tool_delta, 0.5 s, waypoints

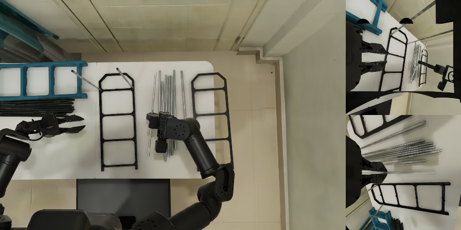R -98 1333 111, -25 93 26, -96 -26 3, 8. L -430 1303 72, 69 71 17, 23 0 -97, 26. Camera 1434, 0 100 9, 100 0 0

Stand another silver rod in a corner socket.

R553562411451458484492 L499501499484500516501
